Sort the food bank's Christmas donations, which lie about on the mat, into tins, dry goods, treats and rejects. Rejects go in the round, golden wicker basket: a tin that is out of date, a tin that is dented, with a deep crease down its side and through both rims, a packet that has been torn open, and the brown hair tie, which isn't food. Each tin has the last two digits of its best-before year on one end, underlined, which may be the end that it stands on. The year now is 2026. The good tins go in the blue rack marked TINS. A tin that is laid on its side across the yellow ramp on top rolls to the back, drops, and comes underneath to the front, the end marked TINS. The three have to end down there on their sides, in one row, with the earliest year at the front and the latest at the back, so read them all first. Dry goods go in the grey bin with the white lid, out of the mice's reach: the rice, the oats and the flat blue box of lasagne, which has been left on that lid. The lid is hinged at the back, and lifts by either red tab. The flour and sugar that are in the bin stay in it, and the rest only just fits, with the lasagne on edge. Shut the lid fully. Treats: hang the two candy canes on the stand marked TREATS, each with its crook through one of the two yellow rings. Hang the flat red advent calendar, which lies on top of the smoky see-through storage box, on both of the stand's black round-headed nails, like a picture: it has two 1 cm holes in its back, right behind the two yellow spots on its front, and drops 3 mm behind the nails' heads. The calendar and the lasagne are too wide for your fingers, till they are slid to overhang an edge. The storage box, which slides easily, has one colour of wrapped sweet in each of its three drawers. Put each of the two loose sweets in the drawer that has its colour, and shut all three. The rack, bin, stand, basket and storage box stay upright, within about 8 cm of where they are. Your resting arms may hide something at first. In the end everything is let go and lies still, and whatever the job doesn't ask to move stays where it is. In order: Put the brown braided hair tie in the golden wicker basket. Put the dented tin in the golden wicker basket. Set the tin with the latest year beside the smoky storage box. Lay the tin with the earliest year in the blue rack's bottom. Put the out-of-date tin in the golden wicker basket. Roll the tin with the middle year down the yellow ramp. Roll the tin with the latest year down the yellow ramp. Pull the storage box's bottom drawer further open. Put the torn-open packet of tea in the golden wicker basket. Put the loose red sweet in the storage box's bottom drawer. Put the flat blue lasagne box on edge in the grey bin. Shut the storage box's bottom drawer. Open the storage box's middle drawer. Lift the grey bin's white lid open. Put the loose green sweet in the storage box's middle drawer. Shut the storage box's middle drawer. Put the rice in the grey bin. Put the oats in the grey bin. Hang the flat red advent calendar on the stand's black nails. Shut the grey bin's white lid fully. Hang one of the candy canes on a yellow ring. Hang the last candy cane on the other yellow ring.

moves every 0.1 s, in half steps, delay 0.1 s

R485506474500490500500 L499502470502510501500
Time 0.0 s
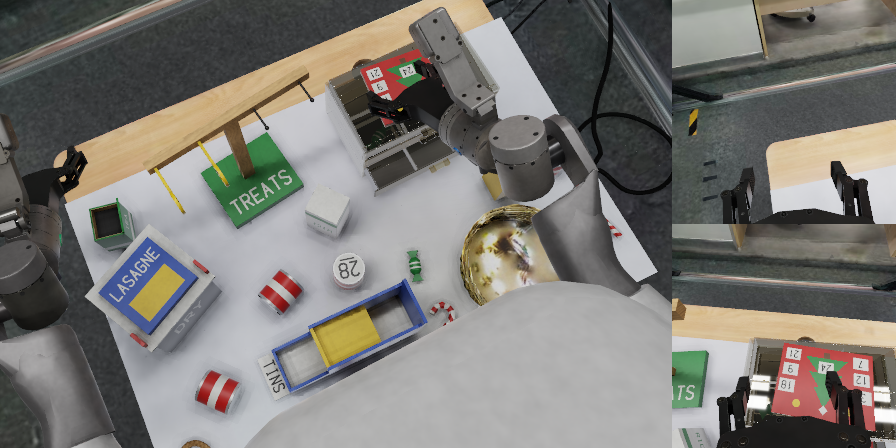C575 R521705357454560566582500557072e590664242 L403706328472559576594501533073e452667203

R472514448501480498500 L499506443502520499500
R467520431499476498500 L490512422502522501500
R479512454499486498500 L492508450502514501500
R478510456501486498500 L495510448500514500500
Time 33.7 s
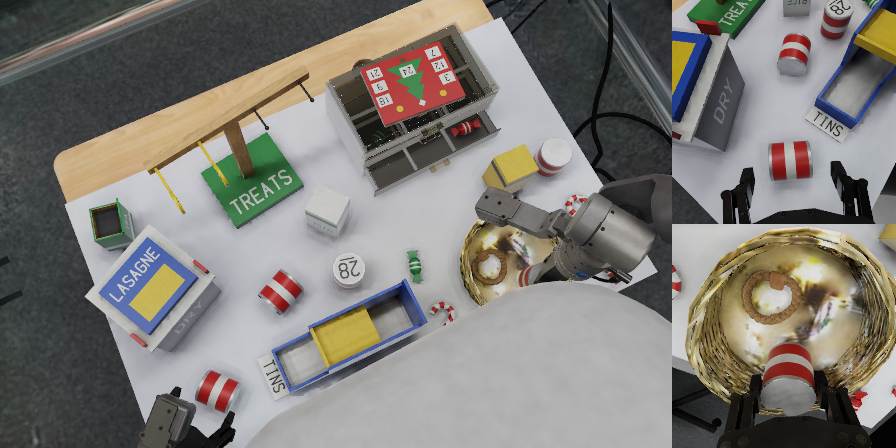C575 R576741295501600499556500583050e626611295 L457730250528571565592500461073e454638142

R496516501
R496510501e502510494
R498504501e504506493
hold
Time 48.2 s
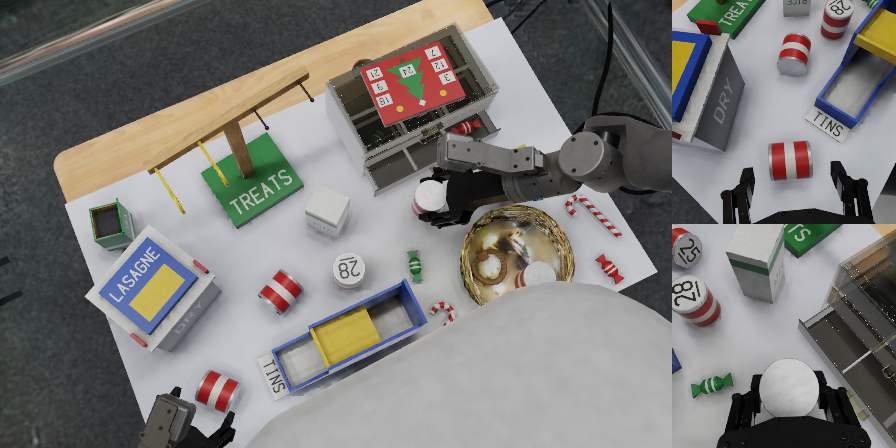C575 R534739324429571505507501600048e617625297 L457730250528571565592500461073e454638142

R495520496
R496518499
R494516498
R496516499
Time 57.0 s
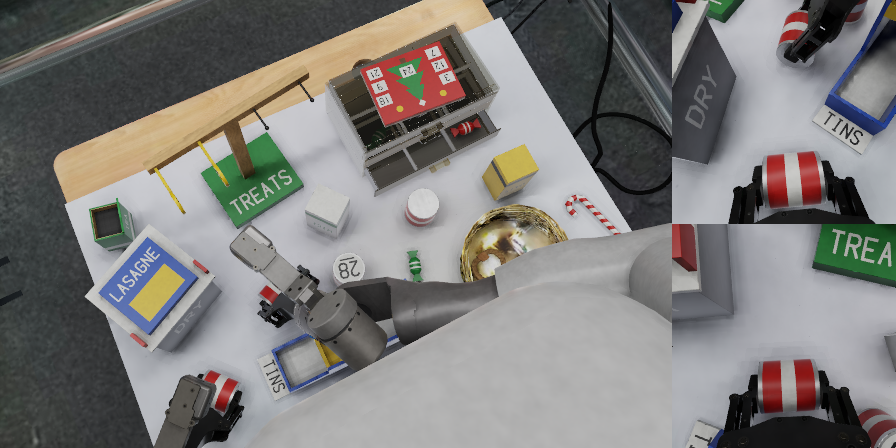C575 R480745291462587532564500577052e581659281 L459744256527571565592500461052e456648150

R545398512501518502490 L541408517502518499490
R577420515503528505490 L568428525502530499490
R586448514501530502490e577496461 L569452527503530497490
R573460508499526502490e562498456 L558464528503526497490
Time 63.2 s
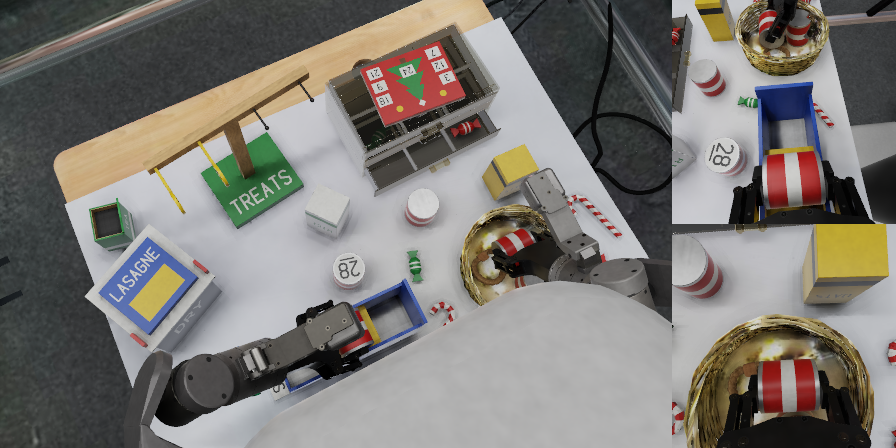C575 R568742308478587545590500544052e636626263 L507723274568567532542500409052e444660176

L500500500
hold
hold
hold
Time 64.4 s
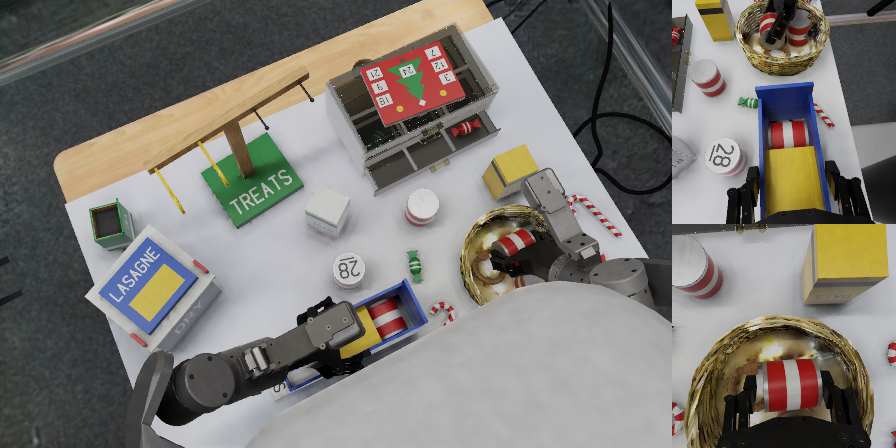C575 R568742309478587545590500544060e636626263 L507723274567567532543500410063e444660176

hold
R500466500 L491466495
R500432500 L483432493
R500408500 L473418498495500496500
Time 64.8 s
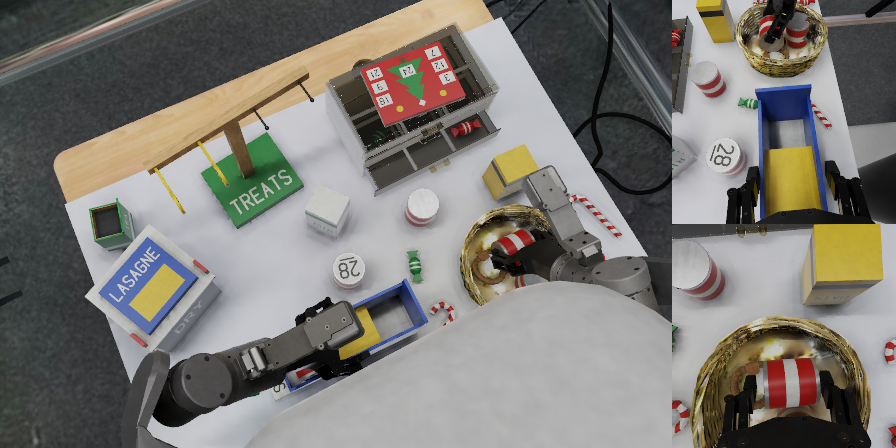C575 R568738309478587545590500544060e637622265 L507719273567567531543500410063e443659176

R501406496 L471420506488498492500
R491414495500492500500 L466440521481496492500
R483424495499484502500 L468458528478498491500
R485440495501486502500 L475474528480498492500e464496556
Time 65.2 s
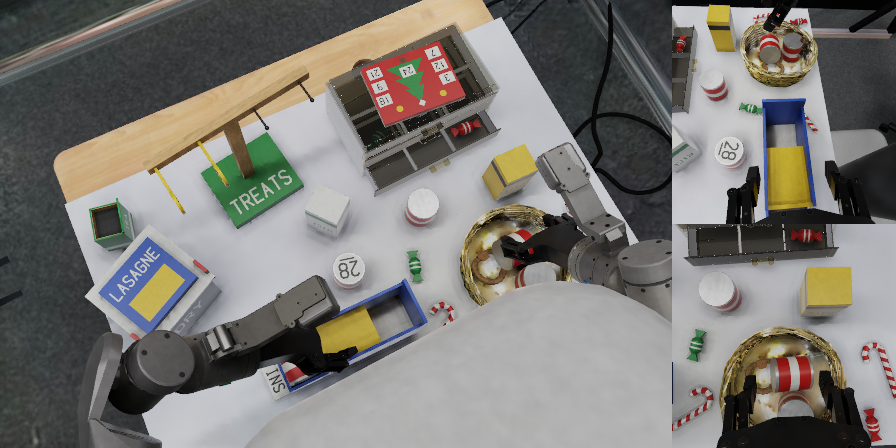C575 R567720309476587544589501546060e639606274 L502706273571566524543486411063e438658180

R475464494501476502500 L471472533476496489500e457490564
R461484490501466504500 L465470531468496488500
R456492495502462507500 L461464538466496488500
R456498499504464507500 L465462539467496486500
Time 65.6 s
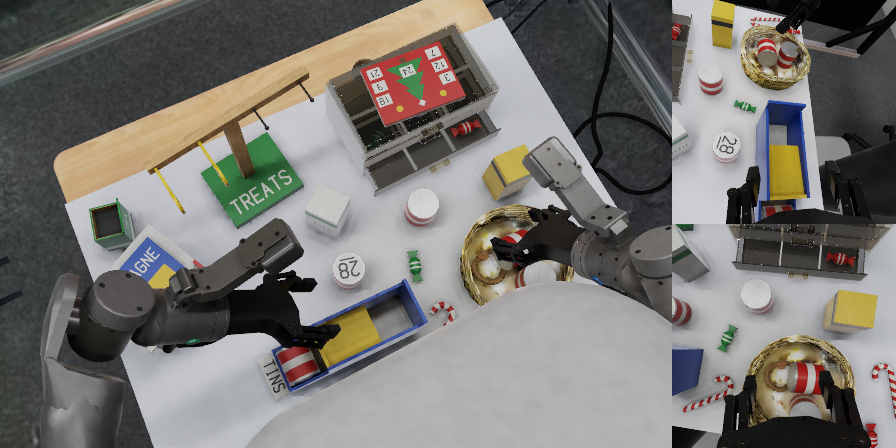C575 R559713307464585539578504563060e637597281 L497699278577563512542464417063e431657193

R458500502505464506500 L465462539467494484500e456468576
R456500501503464505500 L466462538465494483500e448454576
R455500503504464507500 L456470535464496489500
R455500503504466507500 L460468536464496487500
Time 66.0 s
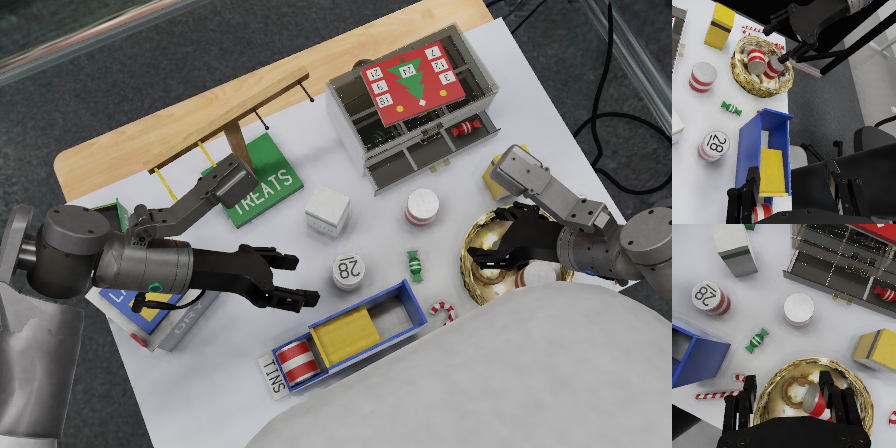C575 R550713305451582528557506582060e638600280 L491691285585553499538439431063e424651207

R456500501504466507500 L472484525480498496500
R453498504504464507500 L483500509495500503500
R455500505504466507500 Le482476505
R453500504504466507500 Le479474506
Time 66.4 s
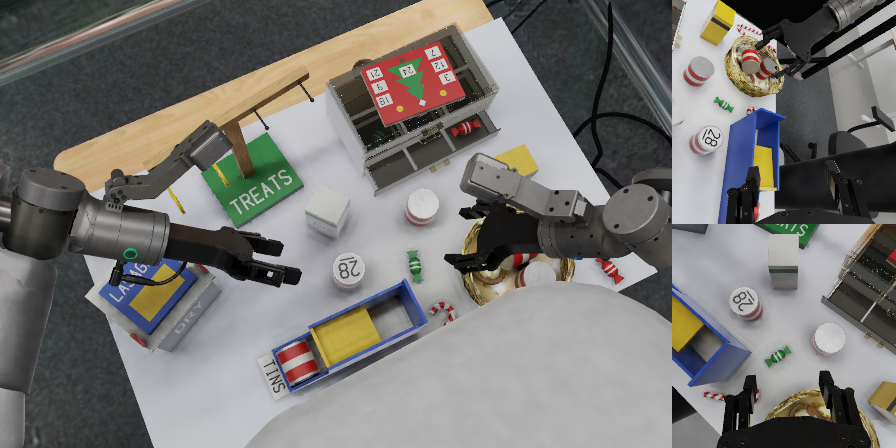C575 R540713304440579515532507594060e638608276 L487687289587549494535429439063e419644216

R451500502502464507500 L494506500
R451498504501464509500 L498504501
R453498504503466509500
R453500504504466507500 Le484476505
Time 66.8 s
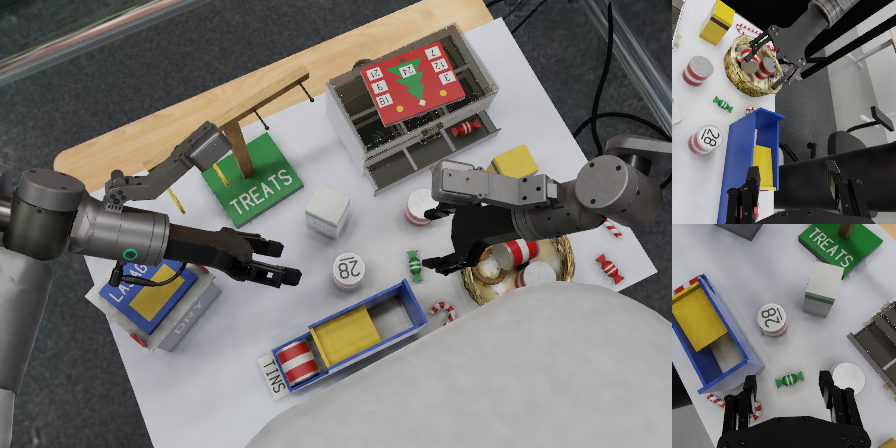C575 R530713303434575498505507600060e635619276 L487688289587549494536429439063e416641217

R449498501504464507500 Le479470508
R449496503503464509500 L492506500
R449500503503464509500 L496502501
R449502503503464509500 L496502501
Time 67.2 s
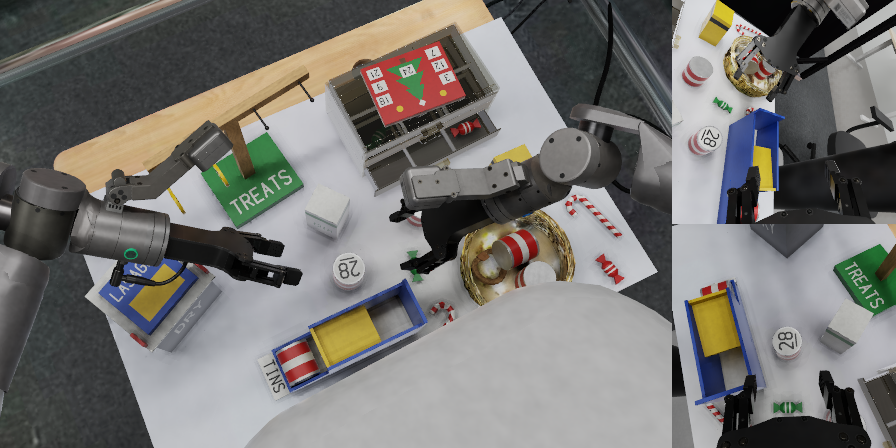C575 R521713301433572482478504597060e628629279 L487688289587549494535429439063e414637218

R451526502503466509500 Le488478505
R457546504502472507500 Le486474506
R472542502501482502500 L494504500
R484536504501492502500
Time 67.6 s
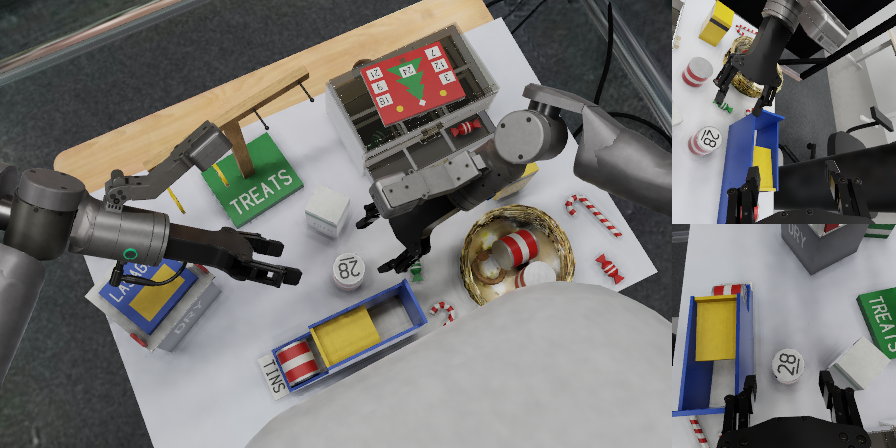C575 R512719301435569468457501590060e618639283 L487688289587549494535429439063e413635219

R496538501e476526495
R499538498498498499500e480524492
R499530498 Le490480505
R499526502 Le489478507
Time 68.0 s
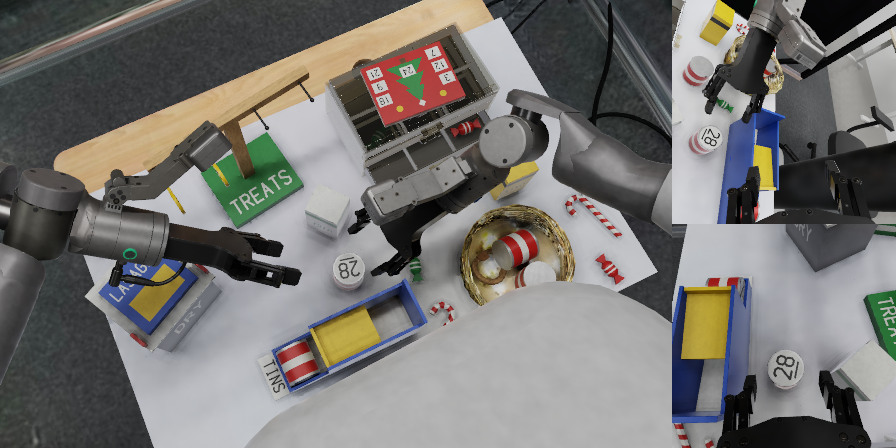C575 R511725301435568466454501589060e613644283 L487687289587549494535429439063e412634219

R500520500500498500500 L496504501
R500518500 L498502499
R500516500
R500518500
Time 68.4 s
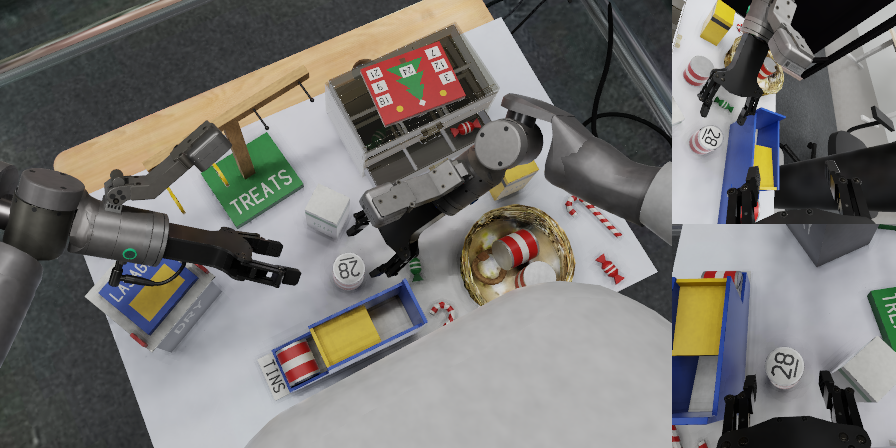C575 R510729301436568465453501588060e611646283 L487688289587549494536429439063e411632220

R500516500
R500512500 Le494484505
R500506500 Le494484506
hold
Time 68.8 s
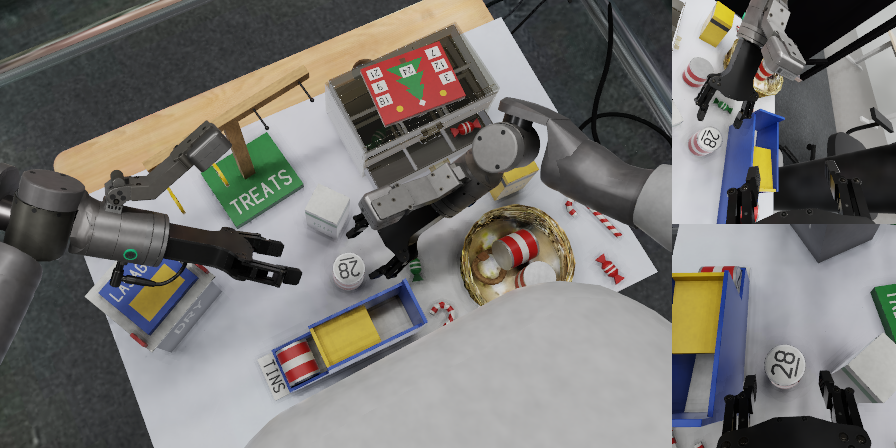C575 R510731301436568465453501588060e609647283 L487688289587549494536429439063e411631220

hold
hold
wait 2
R492522493
R483542488
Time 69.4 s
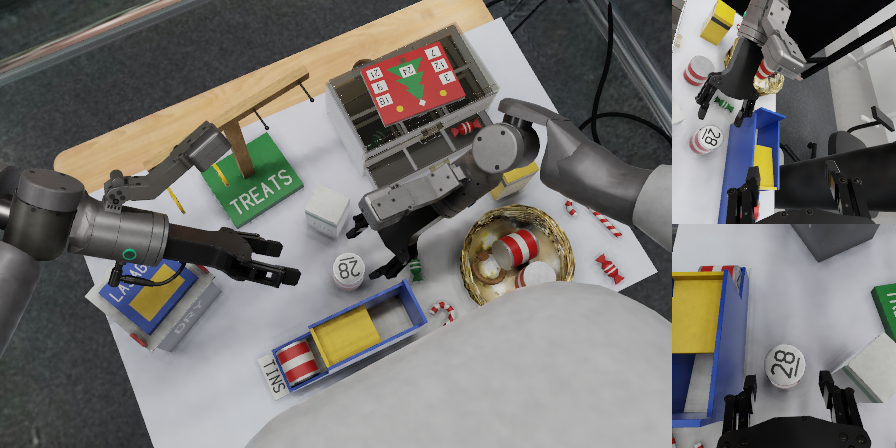C575 R510732301436568465453500588060e609647283 L487688289587549494536429439063e410630220

R484538485
R486530490500500500500
R487526494
R490524493
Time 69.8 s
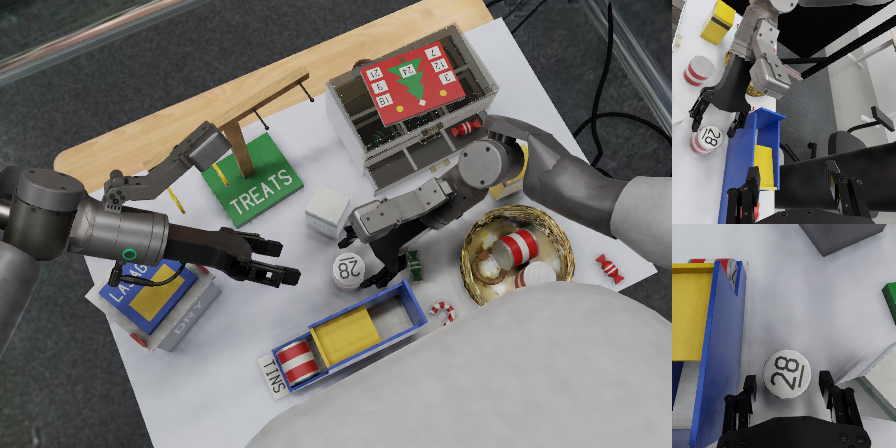C575 R507739299436568465453500588060e604651282 L487688289587549494536429439063e410630220

R491520495
R495514496
R495510496
R497512497
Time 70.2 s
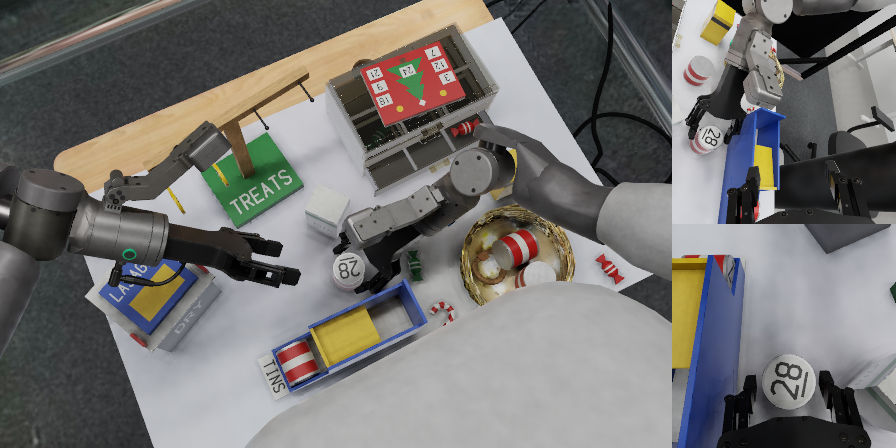C575 R505743298436568465453500588060e601652282 L487688289587549494536429439063e410630220

R495514496
R495514496
R494512498
R498506499
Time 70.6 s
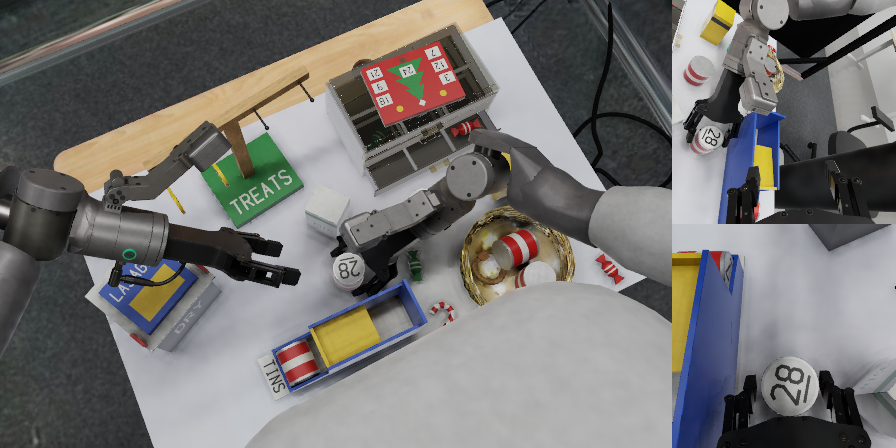C575 R504745297436568465453500588060e599653282 L487688289587549494536429439063e410630220

hold
hold
hold
R500500500500500500460
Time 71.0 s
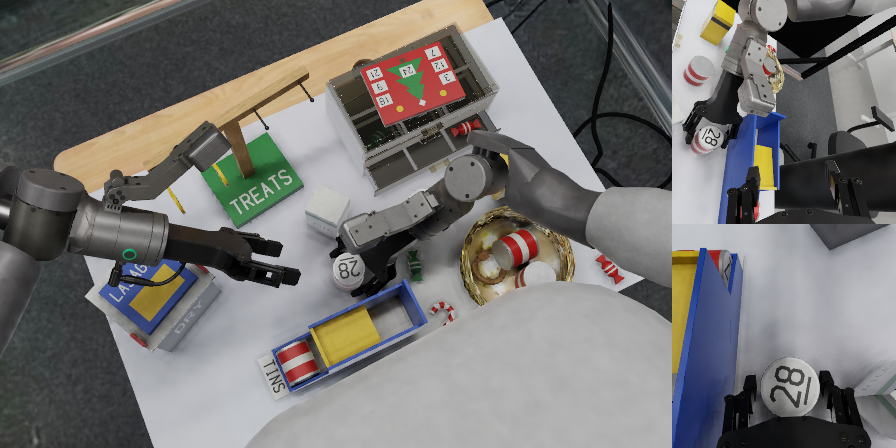C575 R504746297436568465453500588060e599654282 L487688289587549494536429439063e410630220

R500500500500500500460
R500500500500500500460
R500500500500500500460
R500500500500500500460
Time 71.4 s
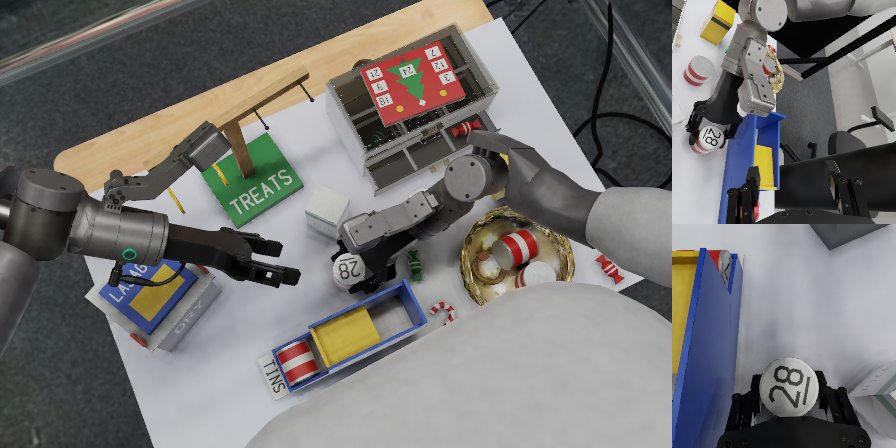C575 R504746297436568465453500588048e599654282 L487688289587549494536429439063e410630220

R500500500500500500460
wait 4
R503470503 L511506497506494502509
R505440504 L523510492511490504509
R506422506 L534512483511490504506
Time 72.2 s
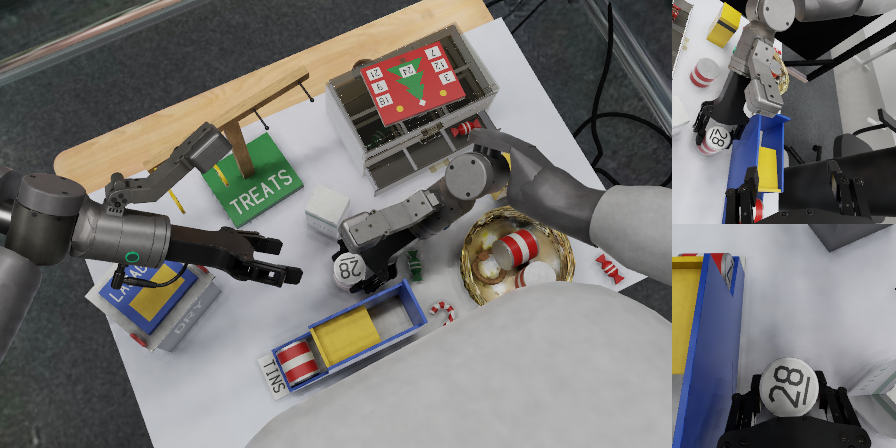C575 R505743297436569465453501588048e601653282 L488689289586551498539432438068e410630218

R504452501 L522506488506496502500
R504452499505498504490 L522506488508496500500
R507438498506500506490 L528510492514490502500
R506424502508500507490 L534512483512490502500
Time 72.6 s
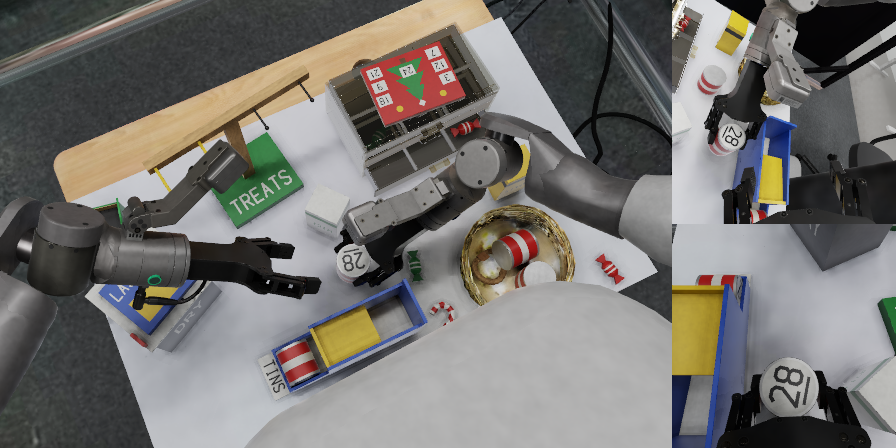C575 R506731298435568466452498588048e608648282 L492691288585553507544438435071e410632212

R507442492517500513490 L539514481515488505500
R503456484525500522490 L545516482519486506500
R510468474527498523490 L535508481510492501500
R508468473529498521490 L516502488
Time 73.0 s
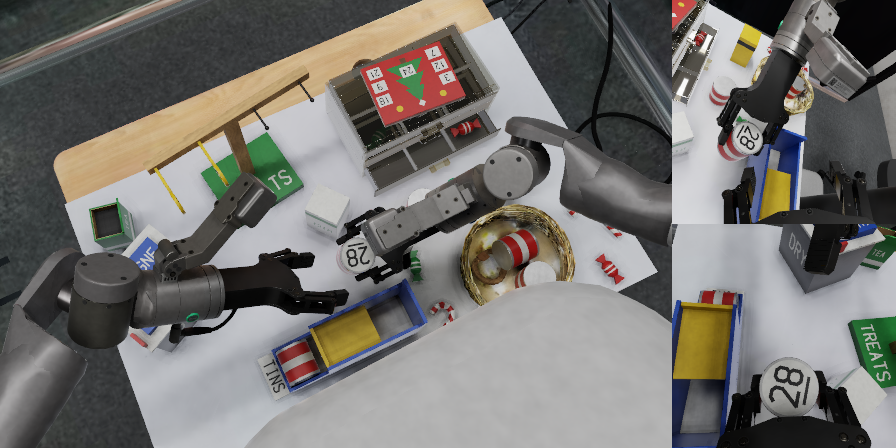C575 R506720297427564476454480586048e618642279 L499694285581554521552447433071e410635204

R508468475529500521490
R506468473527500523490
R508468473527498523490
R508468475527498523490
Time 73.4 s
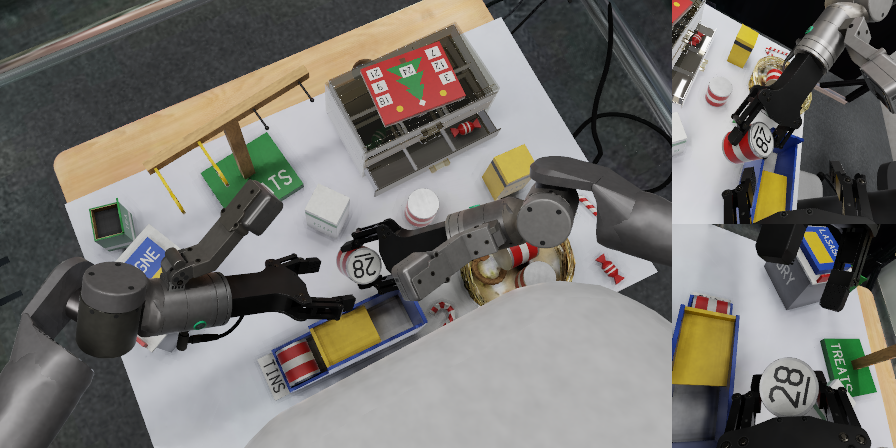C575 R507714293417555490459454579048e626636274 L500694284581554521552447433071e410636203

R507468477527500523490
R508468475527500523490
R506470475525498520490
R504476480520500517490
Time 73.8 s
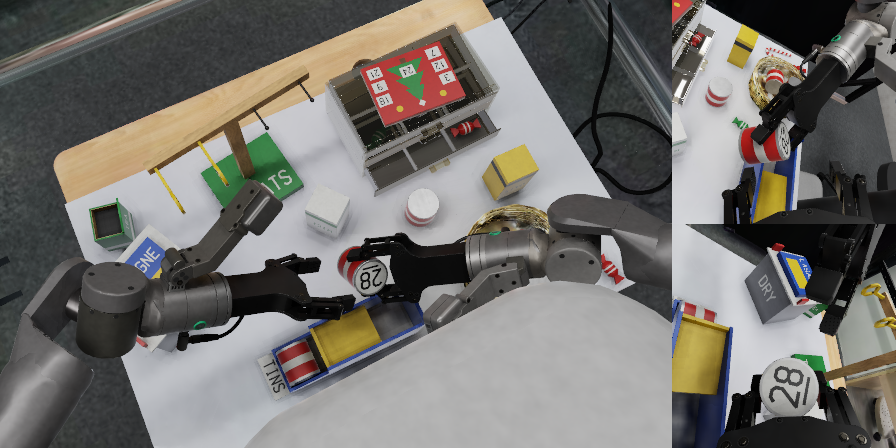C575 R508707290409542499468433567048e630633270 L500694284581554521553447433071e410636203

R505480485516500515490e509498478
R503488490508500509490
R502492494506502506490
R501488496510500507490
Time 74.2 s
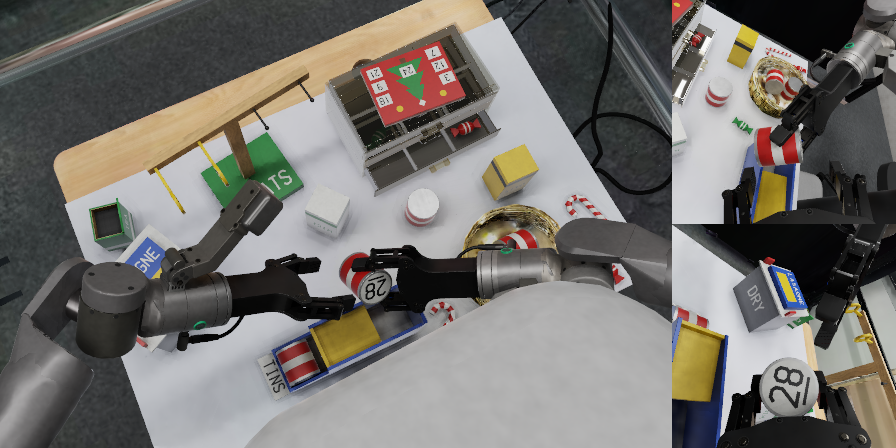C575 R509704287406534503474424559048e632632267 L501694284581554521552447433071e410636203

R502486492512500510490
R502486492512500510490
R503490490510500509490
R500494494505500506490
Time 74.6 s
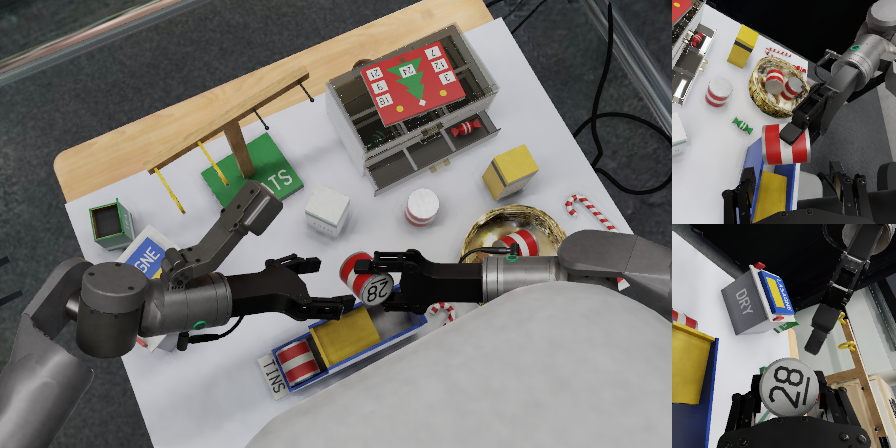C575 R509701286404527506480417552048e632632266 L501694284581554521552447433071e410636203

R501498496
hold
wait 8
L516510503501502498500
L527520506501504496500
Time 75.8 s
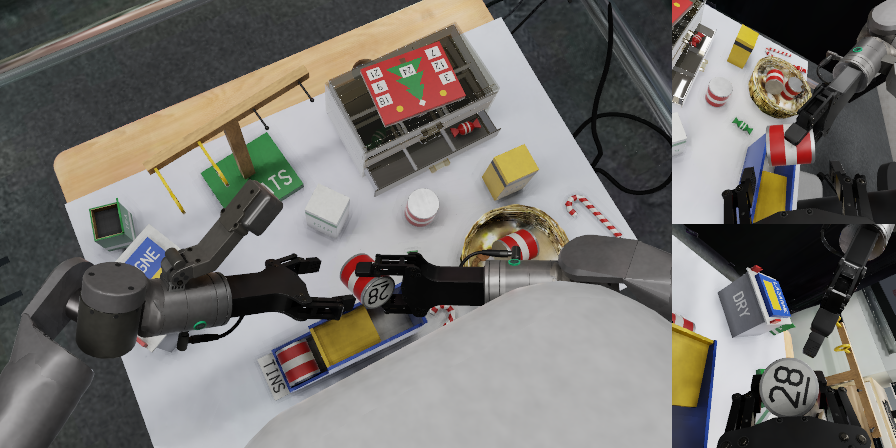C575 R509701285404526506481416551048e632632265 L501694285582554521552447433071e411636203

L524520503
L520518502
L520516504
L520516502
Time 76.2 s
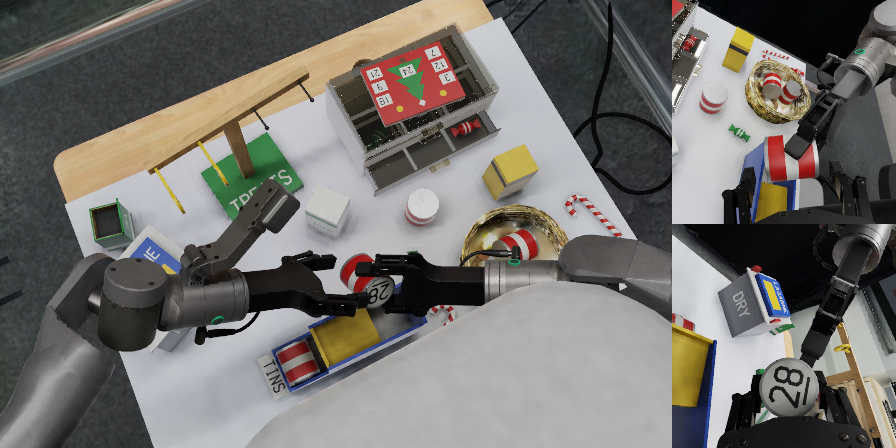C575 R509701285404526506481416551048e632632265 L506697286583552520550447432071e413639206

L512514502
L510512501
L510512503
L512512502
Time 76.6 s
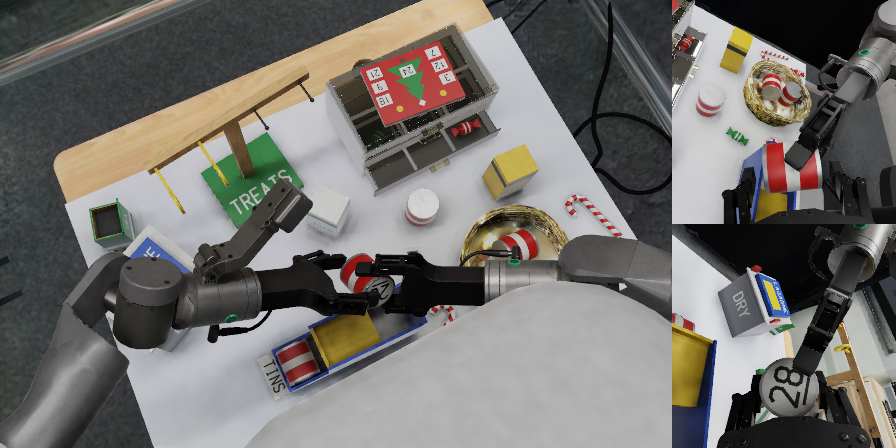C575 R509701285404526506481416551048e632632265 L508699286583552520550447432071e414641208

L512512502
L510510501
L504508499
L501506498
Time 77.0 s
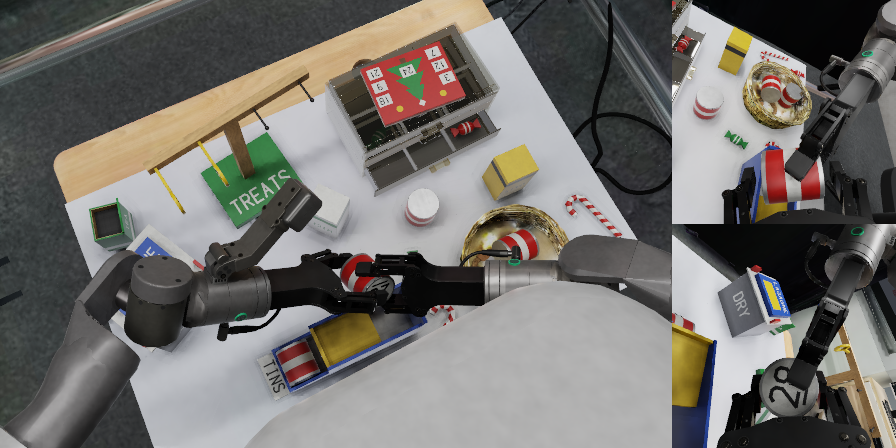C575 R509701285404526506481416551048e632632265 L511700287583552520550447432071e416642209

L499506498
L498504499
L498504499
L498504499
L498504499
L498504499
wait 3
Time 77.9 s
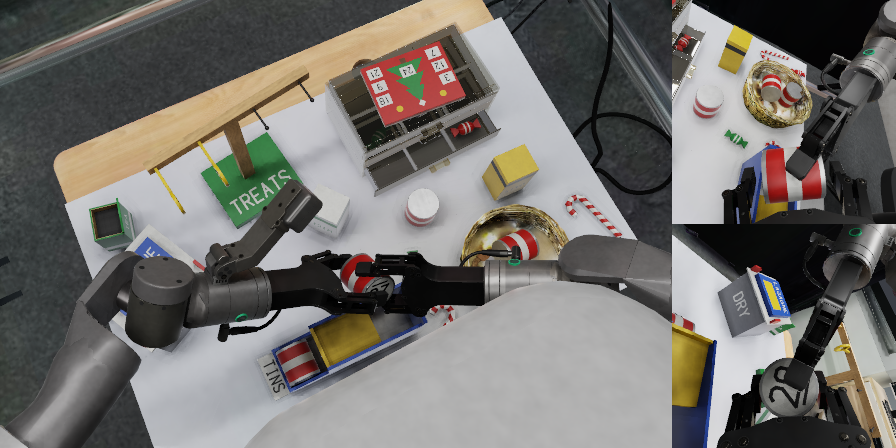C575 R509701285404526506481416551048e632632265 L511701287583552520550447432071e416642209

L500502500500502500460
L500500500500502500460
L500498500500500500460
L500500500500500500460
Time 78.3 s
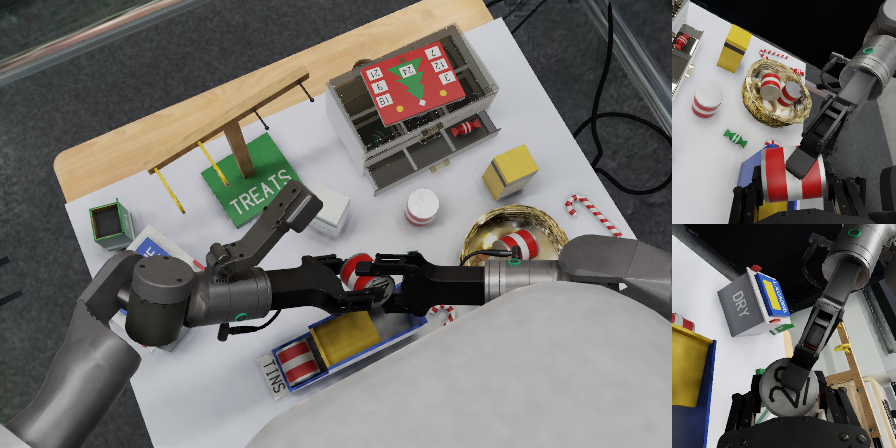C575 R509701285404526506481416551048e632632265 L511701287583552519550446432053e416642209

L500500500500500500460
L500500500500500500460
hold
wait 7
R498502499500500500518
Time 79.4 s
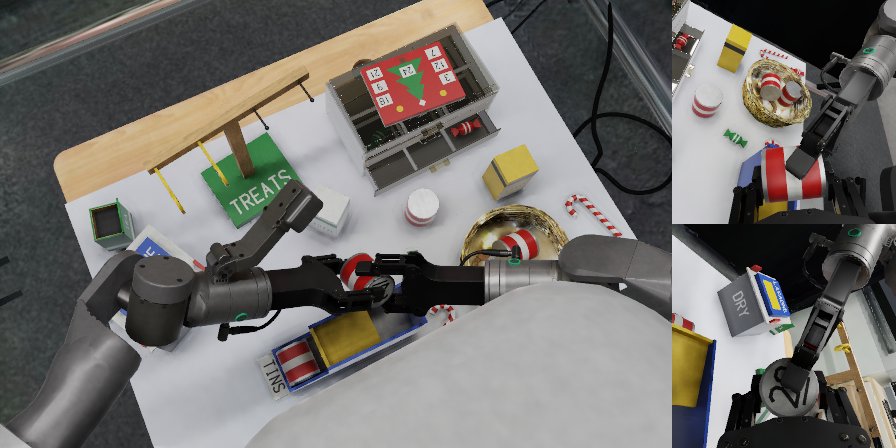C575 R509701285404526506481416551048e632632265 L511701287583552520550446432053e416642209

R498502499500500500518
R500502500500500500516
hold
hold
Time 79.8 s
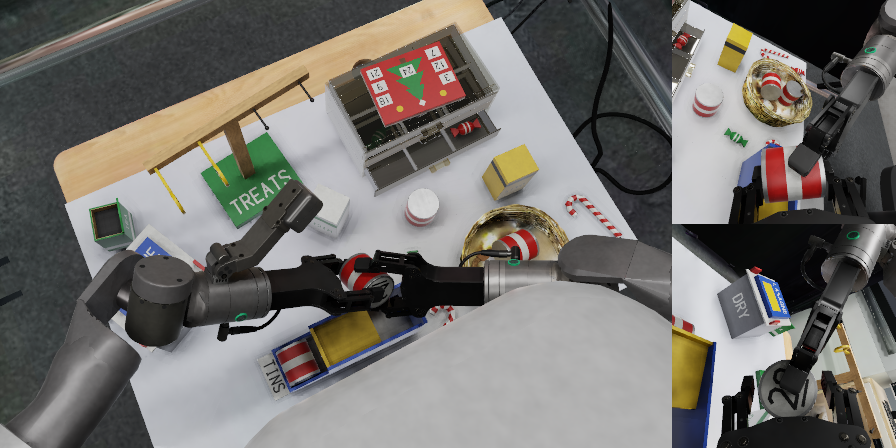C575 R509700285403525506481416551064e632632265 L511701287583553519550446432053e416642209

R501504502
R501504502
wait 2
R529492501
R557484497
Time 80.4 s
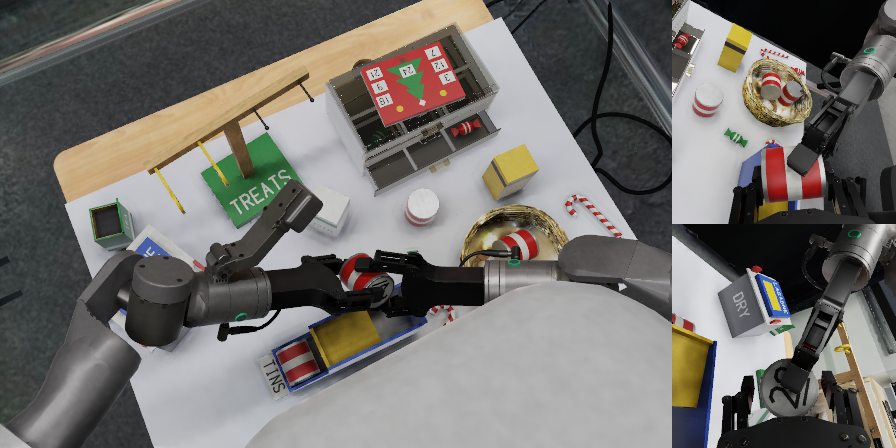C575 R510700285403525506481416551064e633631266 L511701287583553519550446432053e416642209

R550490494
R550498501493502496500
R561498512487506494500
R553518527481510488500 L495508488512504508490
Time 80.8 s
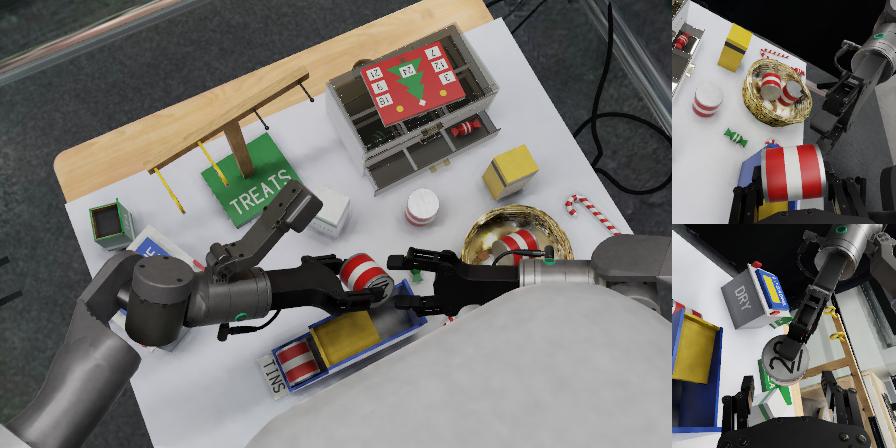C575 R520699286404527507481418554064e636623268 L511701287583553519550446432053e415642209

R529532536473512485500 L492518477522510517490
R518538543471514485500 L492524466525512520490
R518536550473514485500 L492524466528512519490
R516536549471514485500 L492524464525512520490
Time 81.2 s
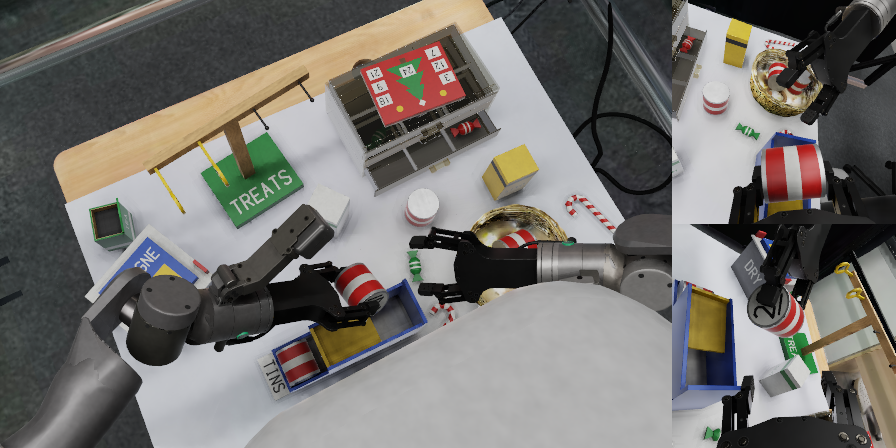C575 R527705293408538509479432571064e637619271 L509705283578559524551464421053e414640206

R516536551471514485500 L493524462525512520490
R516536551473514485500 L494522465526514518490
R516536551473514485500 L492524464525512520490
R516536551473514485500 L494540471520510517490
